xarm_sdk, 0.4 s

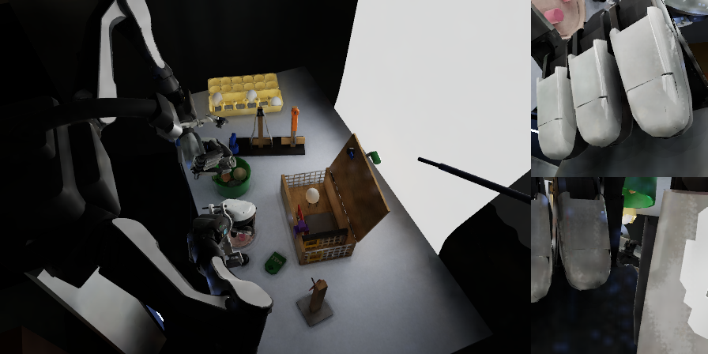R 215 -69 77, -32 22 -92, -77 -63 11, 23, tips 34 97 69, 35 48 74, 22 72 5, 35 72 -11, 51 70 -24. L 284 142 133, 45 -11 -88, -38 -92 -7, 32, tips 37 -100 72, 37 -42 74, 19 -71 12, 34 -70 -2, 41 -78 -26. Camera 122 -570 1023, 22 56 -80, 93 -37 0
right.set_servo_cartesian([215.4, -69.0, 77.0, 173.0, 21.6, -53.1])
right.set_gripper_position(207)
right.move_thumb(34.0, 96.7, 68.5)
right.move_index(35.2, 47.7, 73.7)
right.move_middle(21.9, 72.1, 4.6)
right.move_ring(34.9, 72.2, -10.7)
right.move_little(50.6, 69.8, -23.6)
left.set_servo_cartesian([284.1, 141.9, 133.5, -175.2, -27.5, -24.3])
left.set_gripper_position(293)
left.move_thumb(36.7, -100.2, 72.3)
left.move_index(37.0, -41.5, 73.8)
left.move_middle(19.4, -70.6, 11.9)
left.move_ring(34.3, -70.2, -2.3)
left.move_little(41.0, -78.1, -26.3)

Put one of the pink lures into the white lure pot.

right.set_servo_cartesian([216.8, -24.9, 80.4, 172.6, 19.3, -60.0])
right.set_gripper_position(270)
right.move_thumb(34.0, 96.1, 68.4)
right.move_index(35.1, 48.1, 73.6)
right.move_ring(34.9, 72.1, -10.8)
left.set_servo_cartesian([296.5, 136.7, 137.9, -167.1, -42.3, -35.9])
left.set_gripper_position(138)
left.move_thumb(36.6, -100.6, 72.4)
left.move_index(37.0, -41.4, 73.9)
